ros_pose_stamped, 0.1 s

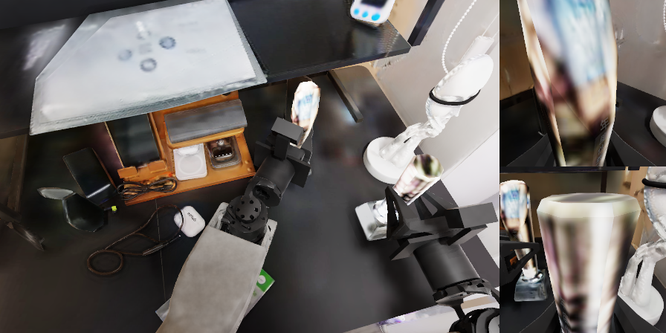R 453 -199 143, 98 18 -7, 18 -98 -1, 37. L 596 -58 109, 87 -50 -6, -50 -87 1, 35. Camera 241 43 562, 53 -1 -85, -1 -100 0
right_pose: {position: {x: 0.4529, y: -0.1987, z: 0.1427}, orientation: {x: -0.729, y: -0.065, z: -0.679, w: 0.064}}
right_gripper: {position: 0.0365}
left_pose: {position: {x: 0.5964, y: -0.0581, z: 0.1088}, orientation: {x: 0.703, y: -0.185, z: 0.663, w: 0.179}}
left_gripper: {position: 0.0353}

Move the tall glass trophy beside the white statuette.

right_gripper: {position: 0.0000}
left_pose: {position: {x: 0.5966, y: -0.0581, z: 0.1119}, orientation: {x: 0.703, y: -0.185, z: 0.663, w: 0.179}}
left_gripper: {position: 0.0000}
